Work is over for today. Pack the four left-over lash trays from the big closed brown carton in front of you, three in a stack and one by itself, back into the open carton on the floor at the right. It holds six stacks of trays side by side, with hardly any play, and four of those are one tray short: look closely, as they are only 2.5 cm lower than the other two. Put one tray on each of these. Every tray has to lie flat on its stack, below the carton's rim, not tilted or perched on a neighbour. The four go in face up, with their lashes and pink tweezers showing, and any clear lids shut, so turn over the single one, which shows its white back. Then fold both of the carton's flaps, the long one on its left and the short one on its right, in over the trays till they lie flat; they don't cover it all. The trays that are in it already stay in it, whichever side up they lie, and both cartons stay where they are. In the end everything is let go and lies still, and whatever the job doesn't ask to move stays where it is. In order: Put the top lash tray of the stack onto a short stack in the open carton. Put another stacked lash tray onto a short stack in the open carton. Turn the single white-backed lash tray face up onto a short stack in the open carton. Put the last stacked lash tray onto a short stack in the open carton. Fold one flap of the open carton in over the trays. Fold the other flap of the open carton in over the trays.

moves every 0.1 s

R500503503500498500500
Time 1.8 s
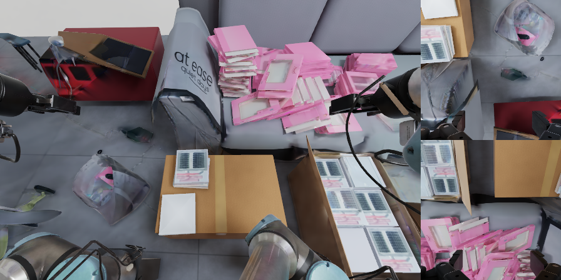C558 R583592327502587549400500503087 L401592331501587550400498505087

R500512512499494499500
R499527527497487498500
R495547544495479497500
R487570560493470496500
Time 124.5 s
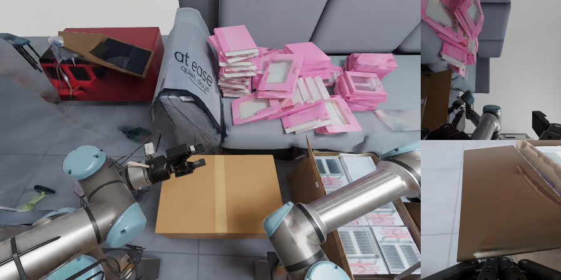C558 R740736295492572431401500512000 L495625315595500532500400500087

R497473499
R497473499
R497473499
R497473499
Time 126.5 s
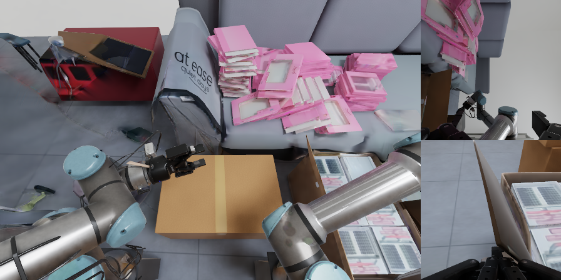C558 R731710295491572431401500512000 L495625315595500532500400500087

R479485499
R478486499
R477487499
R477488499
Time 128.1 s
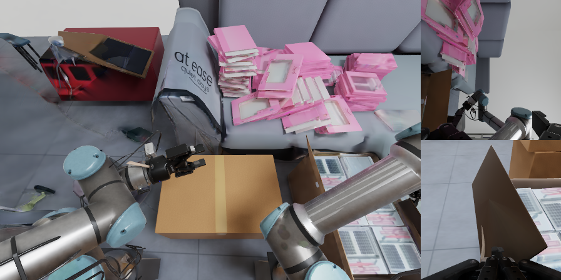C558 R710706294491572431401500512000 L495625315595500532500400500087

R477509499
R478511499
R479512499
R480513499
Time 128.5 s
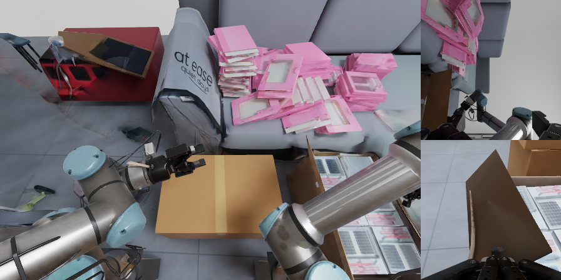C558 R704709294492572431401500512000 L495625315595500532500400500087

R481514499
R483516500
R484517500
R486516500
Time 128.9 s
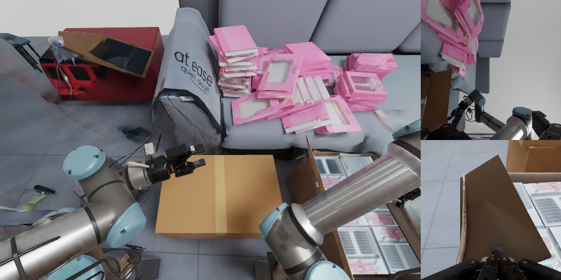C558 R701712294492572431401500512000 L495625315595500532500400500087

R488517499
R490516499
R491515499
R493515499
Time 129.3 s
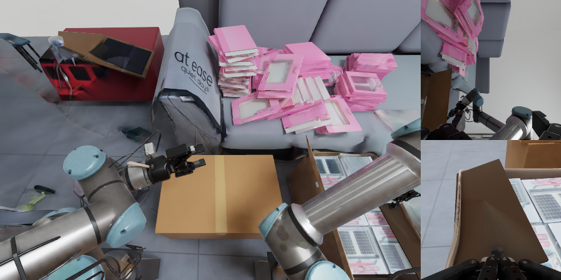C558 R698716293492572431401500512000 L495625315595500532500400500087

R493514500
R494514500
R494514500
R495511500
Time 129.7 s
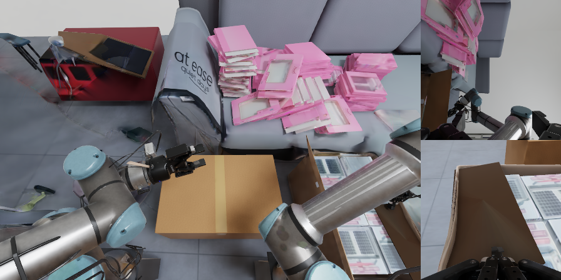C558 R697719293492572431401500512000 L495625315595500532500400500087

R496507500
R497499500
R498492500
R498487500
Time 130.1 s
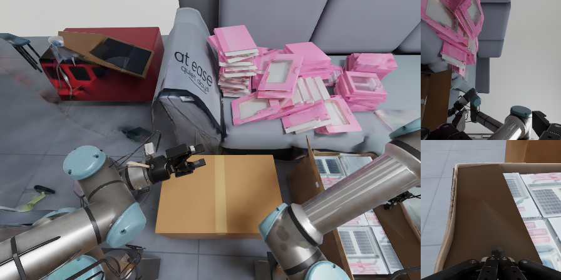C558 R697720294492572431401500512000 L495625315595500532500400500087

R498482500
R499479500
R499478500
R499478500
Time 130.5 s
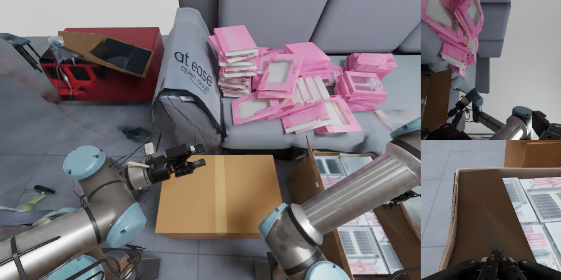C558 R697716294492572431401500512000 L495625315595500532500400500087

R499478500
R499478500
R499477500
R499482500
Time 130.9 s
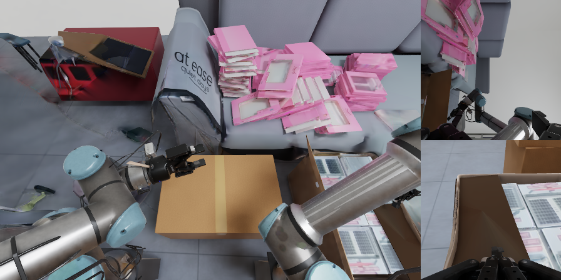C558 R697711293491572431401500512000 L495625315595500532500400500087

R499487500
R499492500
R499495500
R500497500
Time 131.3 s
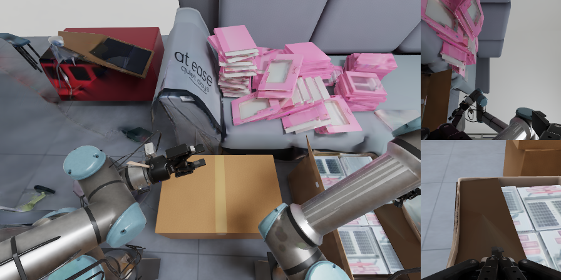C558 R696708294492572431401500512000 L495625315595500532500400500087

hold
hold
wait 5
R496499504500498500500
R485491516501492500500
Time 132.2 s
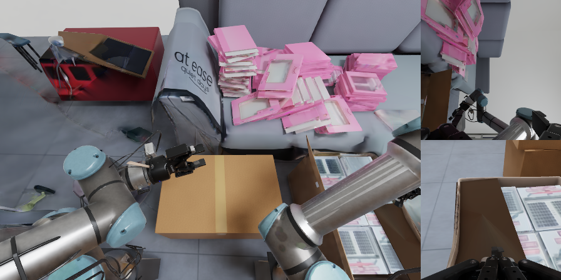C558 R696708294492572431401500512000 L495625315595500532500400500087

R466479534502482500500
R443463553503469500500
R417449567504457501500
R428457555503463501500
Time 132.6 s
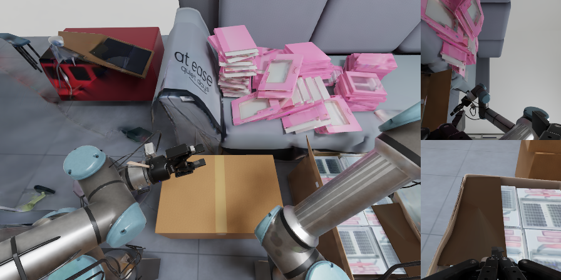C558 R685701305506574433400499490000 L495625315595500532500400500087

R409451557503456501500
R390447554503450500500
R408457541502459500500
R389452536502451500500
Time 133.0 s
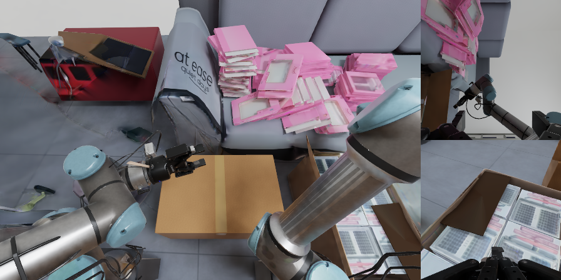C558 R662690318529575441411499455000 L495625315595500532500400500087

R377452525501446499500
R400462517500456499500
R389462506500451498500
R387464494499450497500
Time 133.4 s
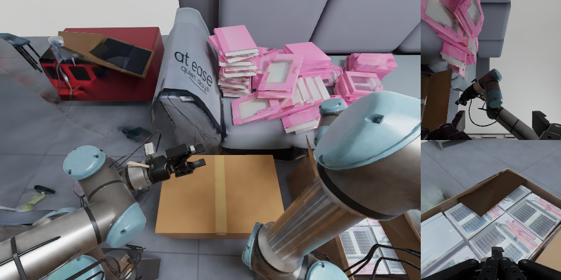C558 R636680323550576458435500424000 L495625315595500532500400500087

R385467484498448496500
R392471476498450496500
R409477473498456495500
R433484475498467496500
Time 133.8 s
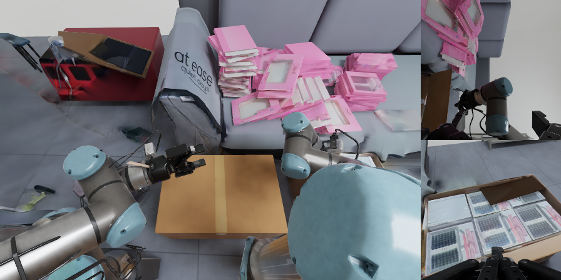C558 R610672319565573481471500404000 L495625315595500532500400500087

R457490482499478497500
R475494488499487498500
R487497494500493499500
R494498497500497499500
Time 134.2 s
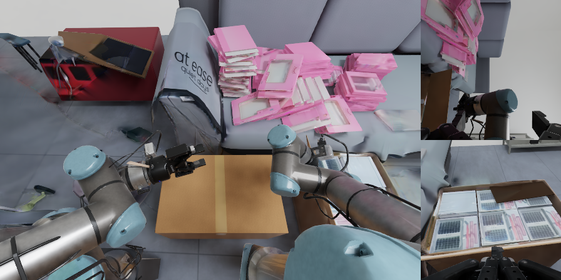C558 R602671315569572489485500401000 L495625315595500532500400500087

R497499499
hold
hold
hold
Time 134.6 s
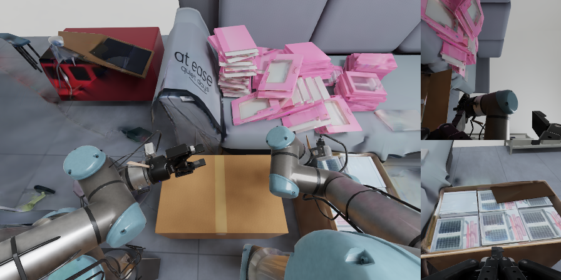C558 R601671315569572490486500401000 L495625315595500532500400500087

R499505500
R498511500
R497517500
R496521500
R496523500
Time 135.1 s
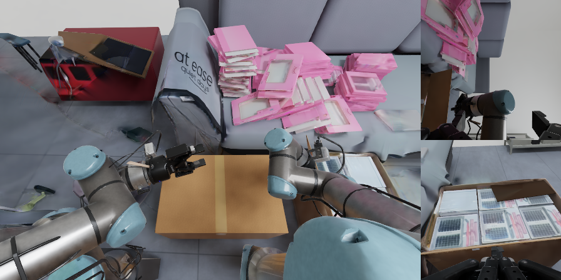C558 R601674315569572490486500401000 L495625315595500532500400500087

R497524500
R500525500
R502525500
R504525500
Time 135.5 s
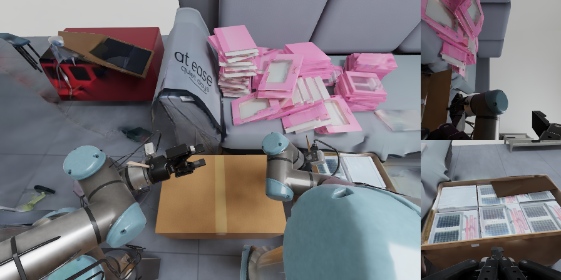C558 R600679315569572490486500401000 L495625315595500532500400500087

R505525499
R506525499
R506525499
R507523500
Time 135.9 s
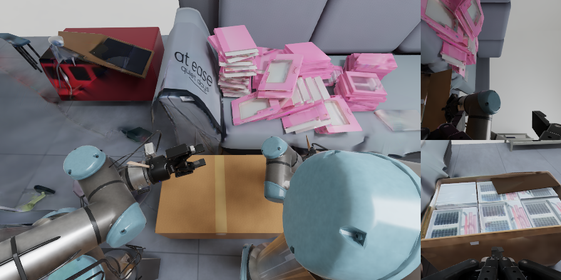C558 R601685315569571490486500401000 L495625315595500532500400500087

R508522500
R512515500
R515509499
R519503499
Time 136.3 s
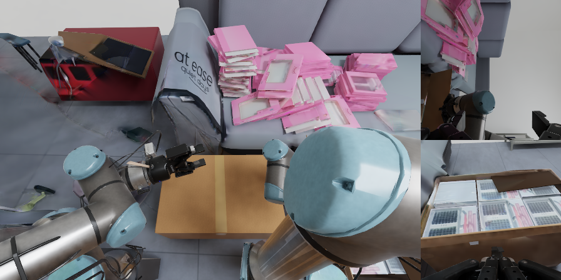C558 R604689315569571490486500401000 L495625315595500532500400500087

R521499499
R523497500
R524496500
R524497500
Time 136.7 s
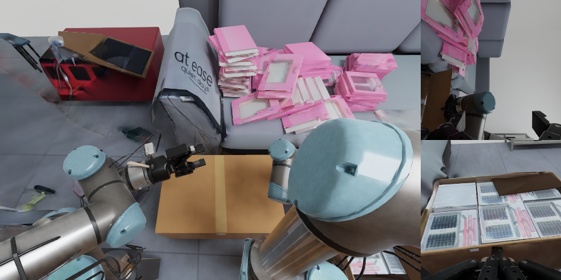C558 R609688315569571490486500401000 L495625315595500532500400500087

R524498500
R524500499
R524501499
R524503499
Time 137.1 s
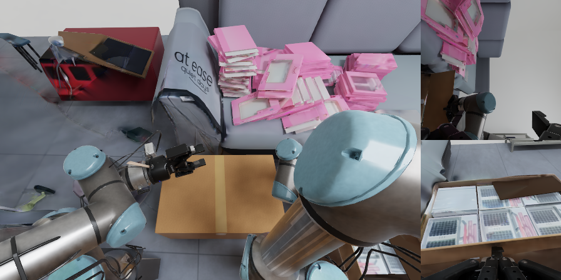C558 R615687315569571490486500401000 L495625315595500532500400500087

R524505499
R524506500
R525506500
R525507500
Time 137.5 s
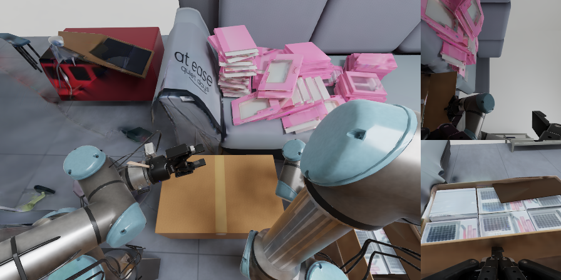C558 R620689315569571490486500401000 L495625315595500532500400500087

R525506500
R525507500
R525507500
R524508500
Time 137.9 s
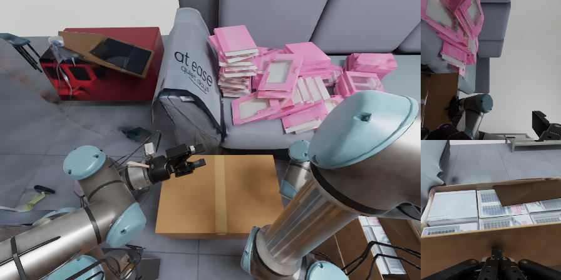C558 R626690314569571490486500401000 L495625315595500532500400500087

R524509500
R524510501
R524511501
R523511501
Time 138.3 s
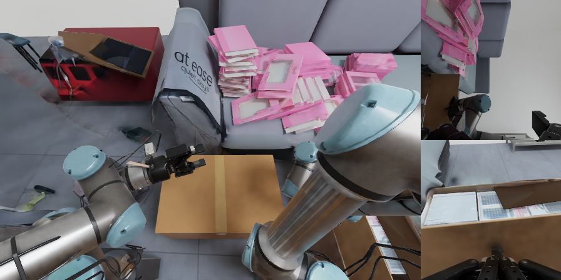C558 R631692314569571490486500401000 L495625315595500532500400500087

R523512500
R522513500
R522513500
R522514500
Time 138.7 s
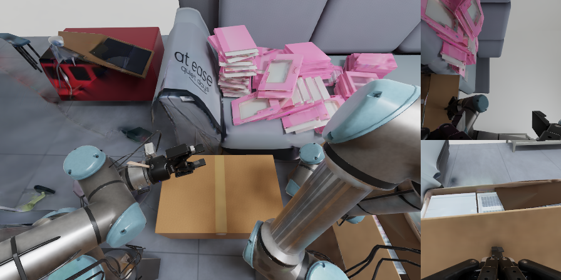C558 R637695314569571490486500401000 L495625315595500532500400500087

R521515500
R521516500
R520517500
R520517500
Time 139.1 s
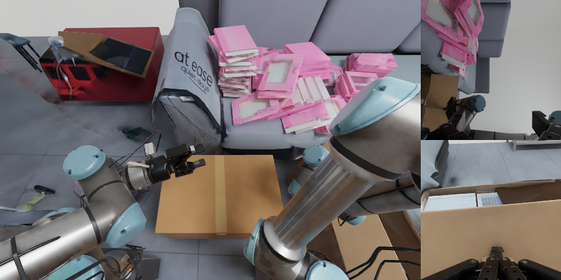C558 R641698314569571490486500401000 L495625315595500532500400500087

R519518500
R518518500
R518519500
R517520500
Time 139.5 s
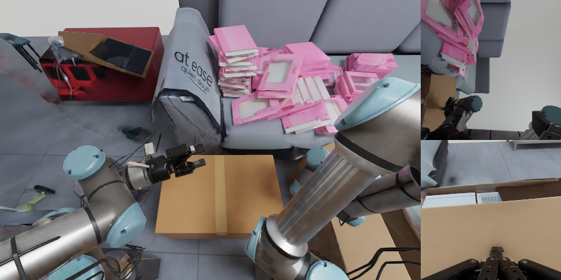C558 R646702314569571490486500401000 L495625315595500532500400500087

R517520500
R517520500
R516521500
R516521500
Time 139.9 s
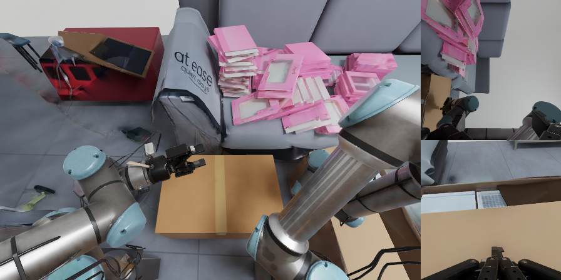C558 R649707314569571490486500401000 L495625315595500532500400500087

R515521500
R514521500
R514521500
R510516500
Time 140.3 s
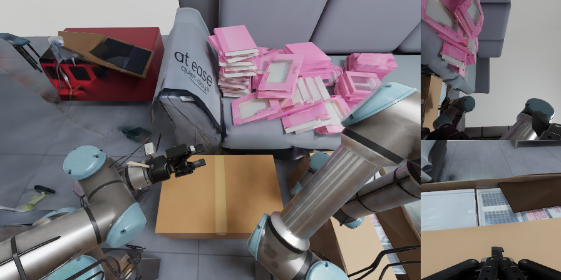C558 R652711314569571490486500401000 L495625315595500532500400500087

R510515500
R509515500
R507512500
R507512500
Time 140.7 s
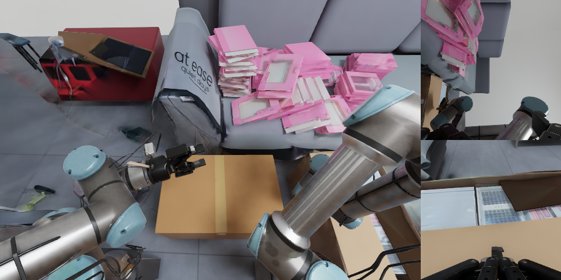C558 R654714314569571490486500401000 L495625315595500532500400500087

R506512500
R505511500
R505511500
R505511500
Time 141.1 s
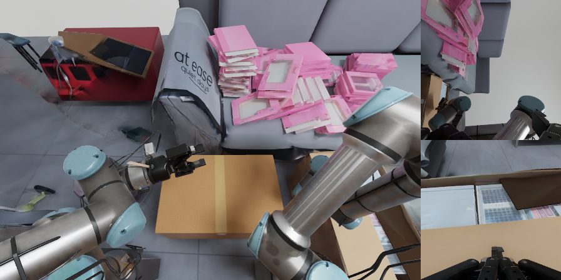C558 R655717314569571490486500401000 L495625315595500532500400500087

R505511500
R504509500
R503506500
R503504500
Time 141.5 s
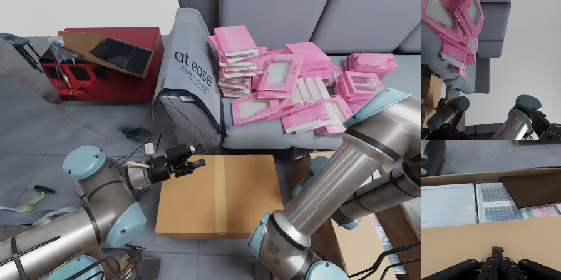C558 R656719314569571490486500401000 L495625315595500532500400500087

R502498500
R502492500
R501487500
R501483500
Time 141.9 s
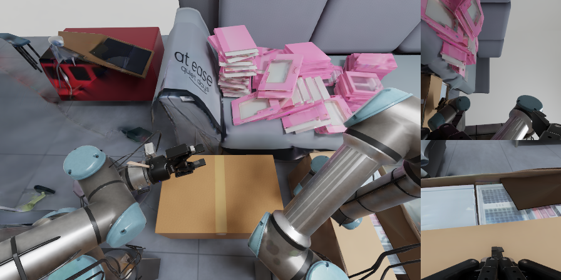C558 R657717314569571490486500401000 L495625315595500532500400500087

R501487500
R501491500
R501495500
R500498500
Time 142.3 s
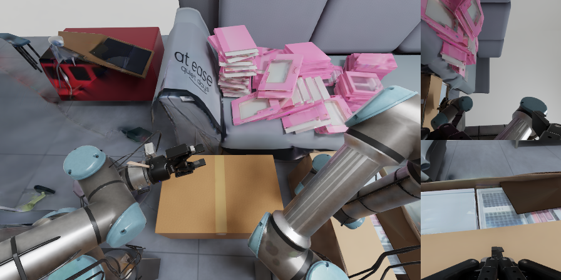C558 R657714314569571490486500401000 L495625315595500532500400500087

hold
hold
hold
hold
hold
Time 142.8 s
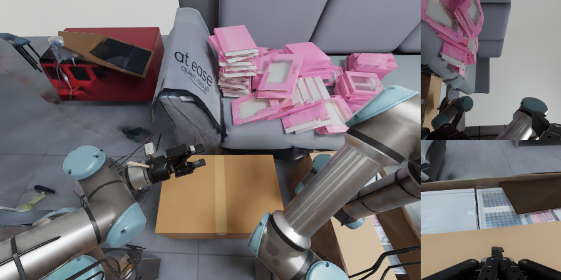C558 R657714314569572490486500401000 L495625315595500532500400500087

R499495500500500500540
R498490500500500500540
R497484500500500500540
R496481500500500500540
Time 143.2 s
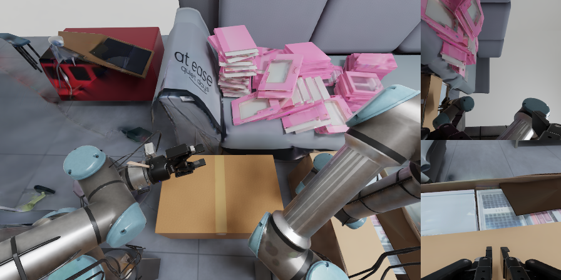C558 R656712314569572490486500401022 L495625315595500532500400500087

R495479500500500500540
R494478500500500500540
R494477500500500500540
R494477500500500500540
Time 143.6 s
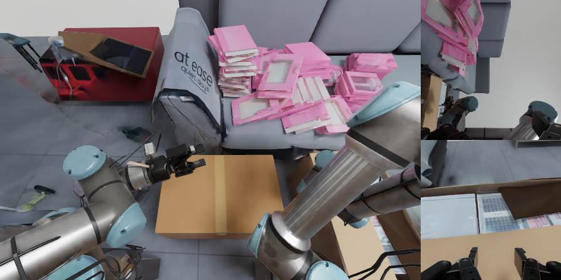C558 R655707314569572490486500401059 L495625315595500532500400500087

R494477500500500500536
R494477500500500500520
R494478500500500500509
R494478500500500500507
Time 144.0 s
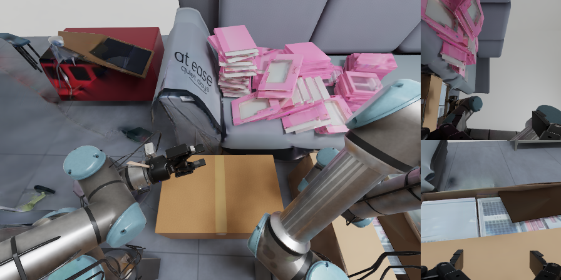C558 R654702314569572490486500401087 L495625315595500532500400500087

R494478500
R495477500
R495477500
R495477500
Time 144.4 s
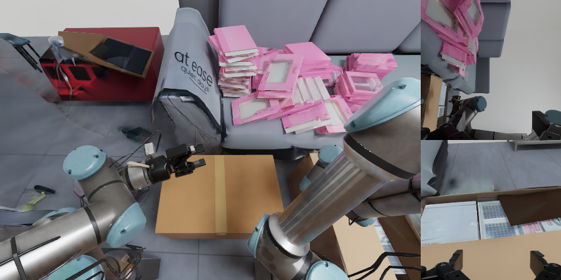C558 R653697314569572490486500401087 L495625315595500532500400500087

R496482500
R497488500
R498493501
R498496500
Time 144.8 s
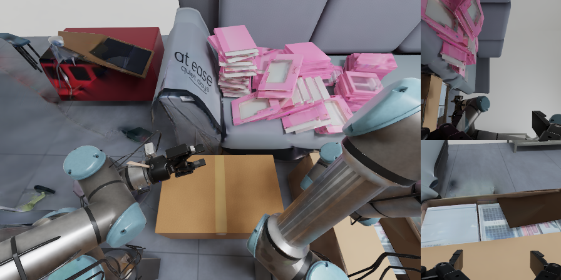C558 R652693314569572490486500401087 L495625315595500532500400500087

R499498500
hold
hold
hold
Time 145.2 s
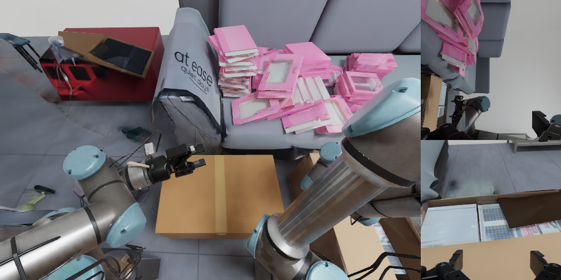C558 R652693314569572490486500401087 L495625315595500532500400500087

hold
hold
hold
hold
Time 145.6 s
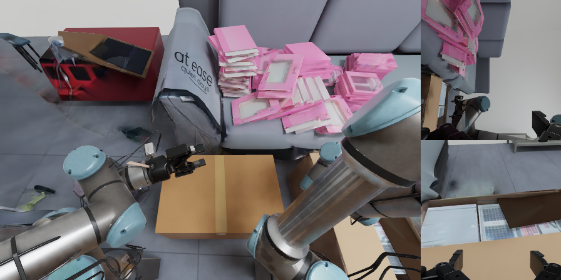C558 R652693314569572490486500401087 L495625315595500532500400500087

hold
hold
hold
hold
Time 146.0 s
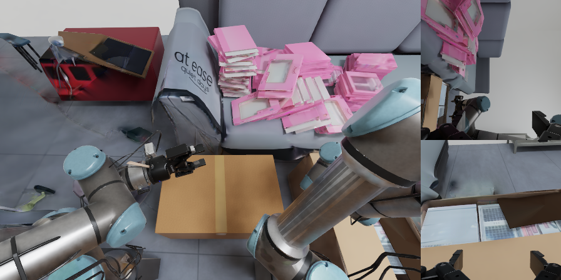C558 R652693314569572490486500401087 L495625315595500532500400500087

hold
hold
hold
hold
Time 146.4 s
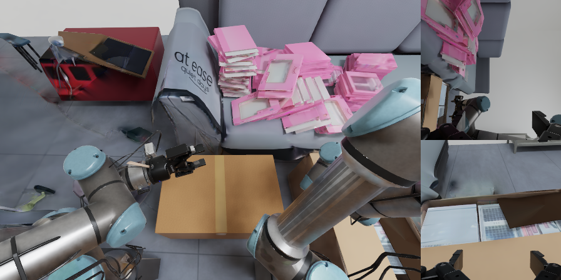C558 R652693314569572490486500401087 L495625315595500532500400500087

done
